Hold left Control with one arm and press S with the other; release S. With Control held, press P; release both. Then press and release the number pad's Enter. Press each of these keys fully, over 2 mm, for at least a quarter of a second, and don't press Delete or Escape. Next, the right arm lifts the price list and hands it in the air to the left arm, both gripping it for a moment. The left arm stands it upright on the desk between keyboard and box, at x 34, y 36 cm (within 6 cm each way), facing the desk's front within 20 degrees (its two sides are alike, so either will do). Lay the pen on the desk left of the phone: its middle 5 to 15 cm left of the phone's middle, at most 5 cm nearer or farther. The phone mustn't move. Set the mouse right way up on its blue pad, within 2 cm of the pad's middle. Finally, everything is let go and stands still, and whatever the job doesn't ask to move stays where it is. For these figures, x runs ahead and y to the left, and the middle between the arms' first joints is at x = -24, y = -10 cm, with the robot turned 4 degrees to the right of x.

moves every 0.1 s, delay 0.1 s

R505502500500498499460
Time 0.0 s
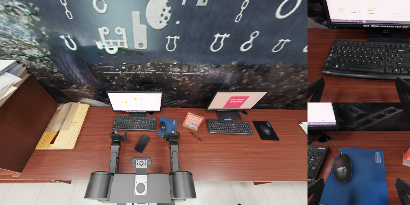C551 R544763379499537593600501501099e557774263 L430763377497536593600499503099e422774260

R511501500501497499460
R524504500501496498460
R530511499500494497481
R536516498499493495500
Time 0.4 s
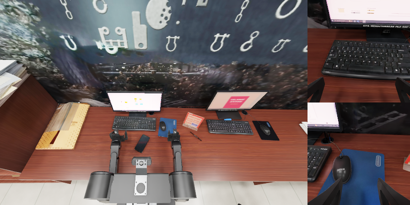C551 R548762380490533594599500511044e566771262 L430763377497536593600499503099e422774260

R538516497499493495500
R539516497499493496500
R539516498498493496500
R541516498497493496500
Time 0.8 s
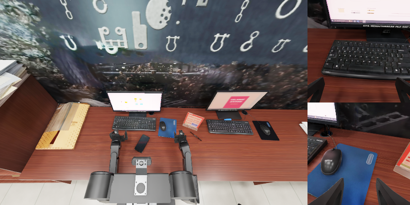C551 R561766379478533592597494525044e582764259 L430763377497536593600499503099e422774260

R540515498498493497500
R542515497497494497500
R541516496496493497500
R541514497497493497500
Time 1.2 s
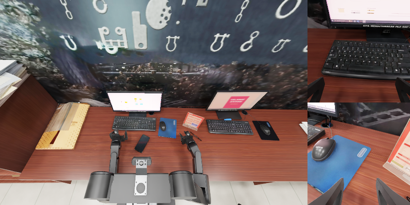C551 R572769377468535588593492537044e595756259 L430763377497536593600499503099e422774260

R543513497496494498500
R542512498496494498500
R543511498496494498500
R542507499496495498500
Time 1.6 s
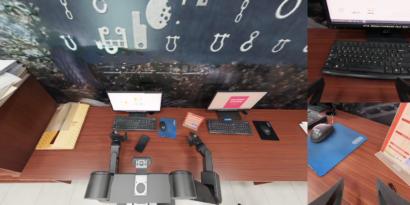C551 R587773374456539581585491551044e608744261 L430763377497536593600499503099e422774260

R540508498495495498500
R539508497494494499500
R541507497494495499500
R543506497494496498500
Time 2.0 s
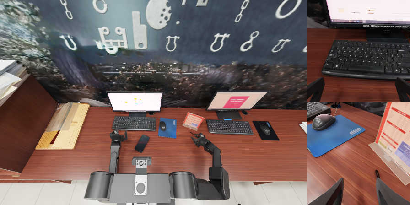C551 R600774372447544572578494562045e615734267 L430763377497536593600499503099e422774260

R539506495493497498500
R527505498495500499500
R522505498496500499500
R517507496496497500500
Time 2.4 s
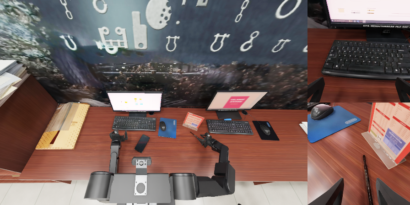C551 R610776370443549566575497567045e620726273 L430763377497536593600499503099e422774260

R521504499497499499500
R518501502
R511505500498500499500
R507508499
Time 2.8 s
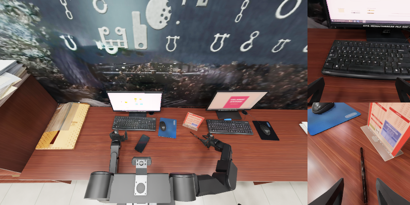C551 R615777369442552563573499569045e621723277 L430763377497536593600499503099e422774260

R509505501498500500500
R509505500e503490510
R507506502
R505509499
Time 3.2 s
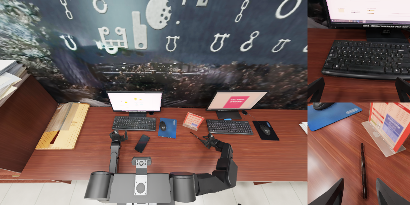C551 R617779368441553561572500569045e621722279 L430763377497536593600499503099e422774260

R502507501
R501504503
R500502503
R500501503
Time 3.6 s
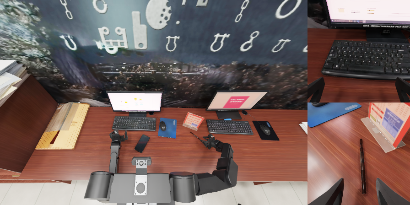C551 R618780368441553561572500569045e621721280 L430763377497536593600499503099e422774260

R499501502
R499502502
R499501502
R499501502
hold
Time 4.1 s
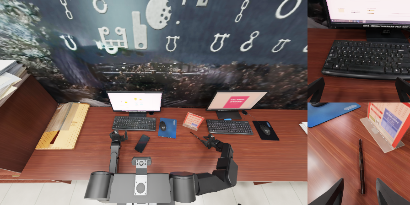C551 R618780369442553562573500569045e621721280 L430763377497536593600499503099e422774260

hold
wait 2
R499503501
R498506503
R496510506500499500500
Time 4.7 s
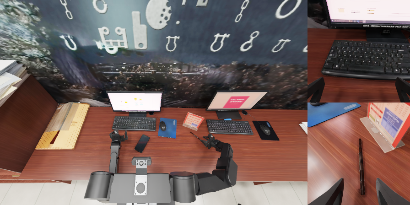C551 R618782369442553561572500569045e621722282 L430763377497536593600499503099e422774260

R495512508
R496512508500499501500
R497512505e497499516
R500508504
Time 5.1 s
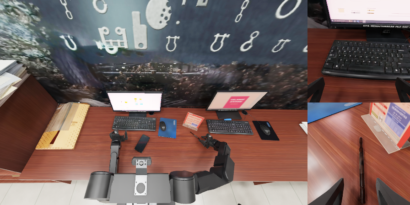C551 R616787372440553560571500570045e619723286 L430763377497536593600499503099e422774260

R500507501
R500506502
R499506502
R500506501
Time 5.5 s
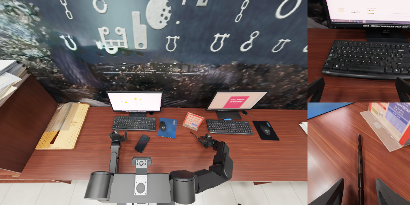C551 R615789372440553560571500570045e618723289 L430763377497536593600499503099e422774260

R501506501
R501505500
R500504500
hold
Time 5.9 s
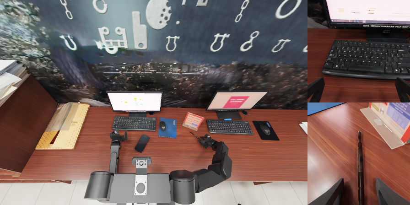C551 R616791372440553560571500570045e618723291 L430763377497536593600499503099e422774260

hold
hold
hold
R500501500499499500460
R500500500499499500460
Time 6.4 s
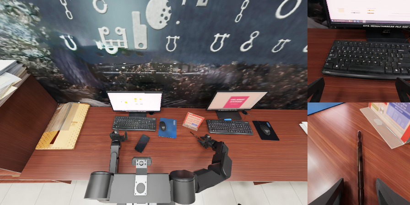C551 R616791372440553560571500570030e618723291 L430763377497536593600499503099e422774260

R499500501500500500470
R499501499500500500491
R499499501500500500494
R499499500500500500494
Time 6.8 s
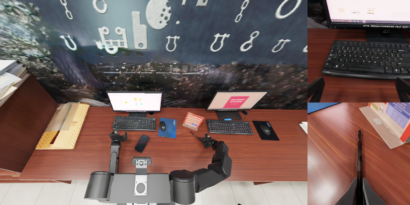C551 R616791373441554560571500570007e618723292 L430763377497536593600499503099e422774260

R499499500501500500494
hold
hold
hold
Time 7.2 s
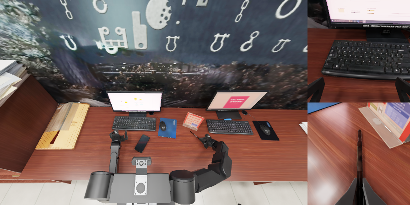C551 R616791373441553560572500570007e618723291 L430763377497536593600499503099e422774260

hold
hold
hold
hold
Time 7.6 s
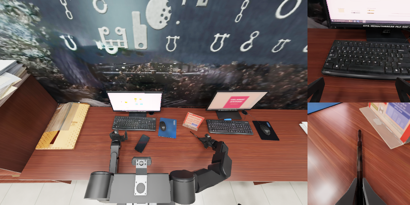C551 R616791373441553560571500570007e618723291 L430763377497536593600499503099e422774260

hold
R500494500 L500500500500500500460
R500489500 L500500500500500500460
R496482502501498500494 L500500500500500500460
R495476505502498499494 L500500500500500500460
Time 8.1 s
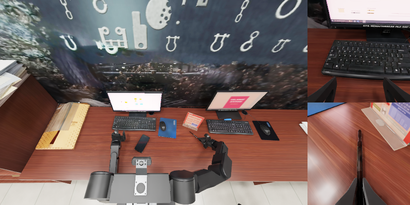C551 R614790372440554559571502571007e618724289 L430763377497536593600499503049e422774260

R486476509504497497494 L500500500500500500460
R478481509505495497494 L500500500500500500467
R469485510505493497494 L500500500500500500486
R466486513505493497494
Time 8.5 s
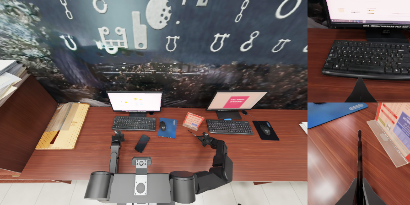C551 R607783375440555558567496574007e619725285 L430763377497536593600499503000e422774260

R462488513506493498494
R461490513505493498494
R462490511504493498494
R462487513505494498494
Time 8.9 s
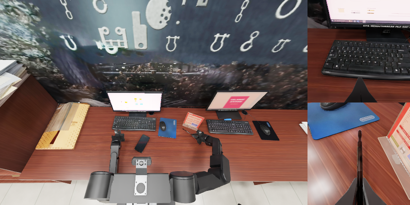C551 R594781379437555555560489579007e617728285 L430763377497536593600499503000e422774260

R462487513506494497494
R462488512506494497494
R462490510504494497494
R462490510504494498494
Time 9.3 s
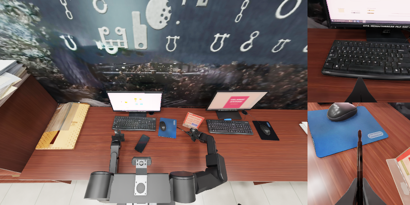C551 R580778383437556553553482583007e614732286 L430763377497536593600499503000e422774260

R462488512505494498494
R461489511505494496494
R461487513505494496494
R460486513505494497494
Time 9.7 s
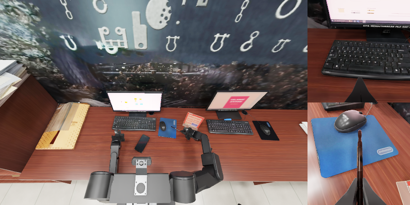C551 R567776385436558551547477585007e610736289 L430763377497536593600499503000e422774260

R462488513505495497494
R461488512505494497494
R462489511505494496494 L498501502499501500500
R462489512505495496494 L497502503498502501500
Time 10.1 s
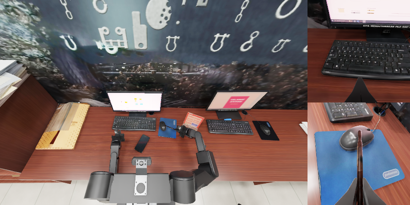C551 R553774389436558549540471587007e606739295 L430763377498536593600499503000e421773261

R461489511505495495494 L493503506497504501500
R461490511505494495494 L490504510497506502500
R460489511506494496494 L485504513496505503500
R462489511506495496494 L484506513495505502500
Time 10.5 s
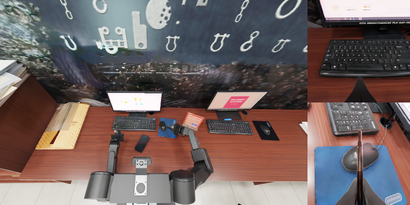C551 R539773392437561549532463587007e600743301 L429764379505541591600500494000e415772263

R461490509505495496494 L485506513496506502500
R461490510505495495494 L484507513495506503500
R462490510506494495494 L484507513494505503500
R461490510506494496494 L485505514495505503500
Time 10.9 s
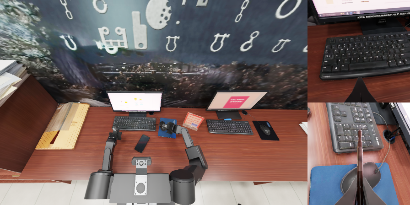C551 R525771394438562548524457587007e593745307 L425767383513547587599502484000e406769268

R462491510505495496494 L485505513496506502500
R461491509506495495494 L484507513495506502500
R462491509506495495494 L483508513494505503500
R462491508506494496494 L485506513495506502500
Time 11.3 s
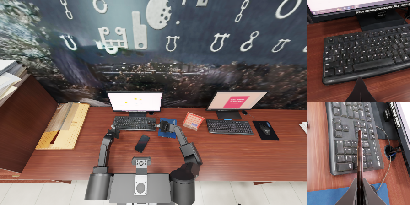C551 R511770397440564548515450585007e585746314 L421769387520553582597503474000e398765273

R462492510506495495494 L487506513495506502500
R462493509506495495494 L486508512494506503500
R462494509506495496494 L488508513494506502500
R464496509506495495494 L486508513494506502500
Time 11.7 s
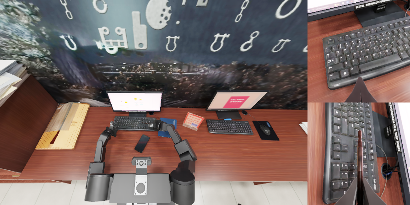C551 R495768398440563549505442581007e576746321 L417771391527559576593504464000e391760279

R466499510506495494494 L487508512494506502500
R465498509505495495494 L486508512495506503500
R465499509505495495494 L487507512495506502500
R465499509506495495494 L486507512494506502500
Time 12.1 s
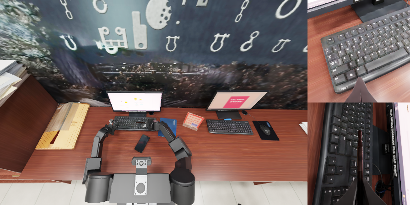C551 R481767401440563550495435576007e567745328 L414773394533564569589503455000e386755285

R466500509507495495494 L485507512494506502500
R466500509507495494494 L485508512494505502500
R466501508506495494494 L485509512494505502500
R465499509507495495494 L486508512494506502500
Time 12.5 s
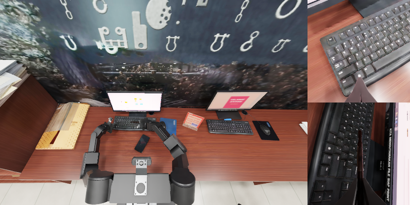C551 R467767402440561552486428568007e557742334 L410776398538570561584502445000e382749293

R466500509507495495494 L486507511494504502500
R467502509507495494494 L486507510495503502500
R467502509508495494494 L490509506497503501500
R469501509507496494494 L492510504
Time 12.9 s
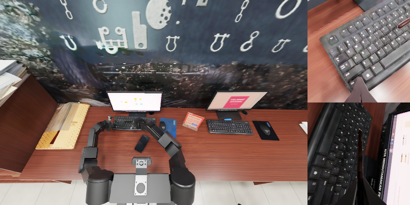C551 R452767404439558554477422558007e547739338 L407778401541573554579500439000e380745299

R482502507504498496494 L493507502498500501500
R486504508504498497494 L495506502
R489506509505498496494 L495505503
R488507508503498495494 L496505502
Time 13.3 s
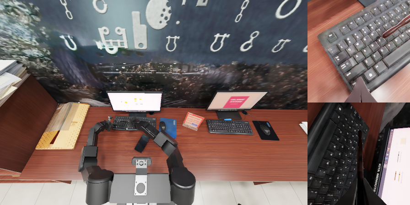C551 R445768405439557555472419552007e540736341 L406781401541574553579500439000e380744300

R491501506502499497494e491487508 L497504501
R496503508502500498494 L498504501
R499507508503500497494 L498505501
R501511508502501496494 L498506501
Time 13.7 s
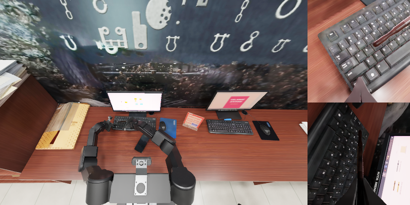C551 R441769406438556555470418549007e537734342 L406782401541574553579500439000e380744300

R497509504 L498506501
R498507504 L498505501
R501509505 L499504501
R503510505 L499504501
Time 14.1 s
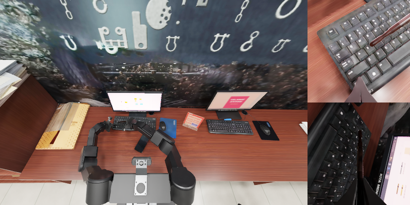C551 R439771406438556555469418548007e535733342 L405783401541574553579500439000e380744300

R503507505 L499503501
R502504504e500493504 L498502501
R502502504e500494504 L499501501
R504504504
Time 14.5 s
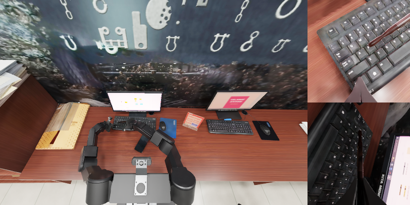C551 R438773404438557554469419549007e535733342 L405784401541574553579500439000e380744300

R506499508
R506499508
R504498507
R502498505
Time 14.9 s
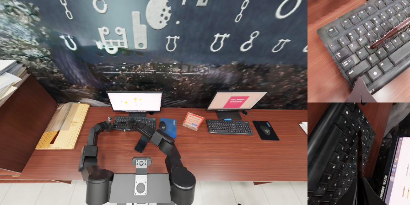C551 R439773406439557555468419548007e535733343 L405784402540575553579500439000e380744300

R501500502
hold
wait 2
L501502499
L502504499
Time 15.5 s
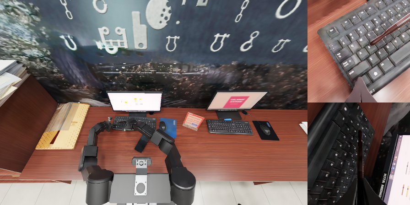C551 R440773406440557556468419548007e535732343 L405784402540575553579500439000e380744301

L504507498
L506510496
L506514495
L507516494
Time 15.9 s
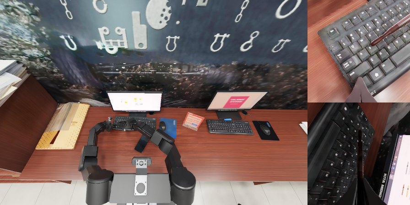C551 R440773406440557556468419548007e535732343 L405784402540574554579502439000e380744301

R500502499 L505519492
R500504499 L504520491
R500508498e501498501 L503519490497500499500
R500511497e501499501 L503517490
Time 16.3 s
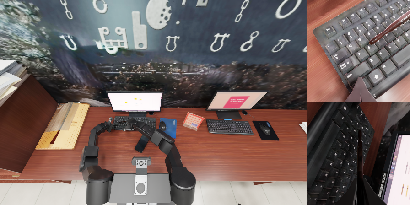C551 R439773407439556557469418548007e535732343 L406788402540574554579502439000e381744301

R501515495 L503514492
R503515497 L503513492
R502517495 L503512492
R502517493 L503511492
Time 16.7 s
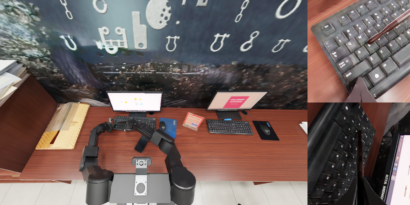C551 R440776407439555557469417547007e534732343 L406788402540574554580502439000e381745300

R501516492 L503511492
R501513492 L503511492
R501511494 L503511493
R501511494 L503510493
